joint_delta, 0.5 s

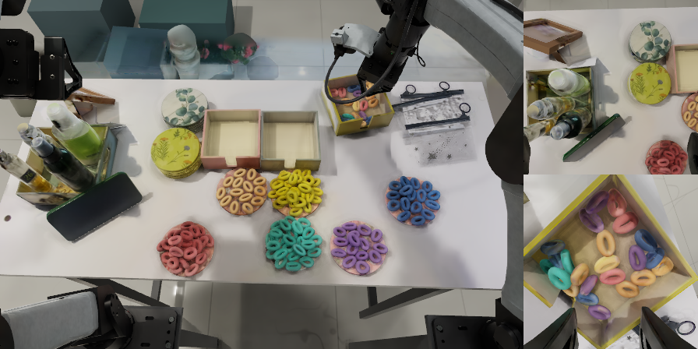R joints 20 134 124 -72 -3 -45, 457 -133 101, 12 10 -99, 90 -43 6, 41. L joints 13 76 98 -84 7 12, 273 352 325, 49 -1 -87, -1 -100 0, 98. Camera -23 52 679, 43 4 -90, 3 -100 -2

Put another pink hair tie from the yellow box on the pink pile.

R478564547476464193492
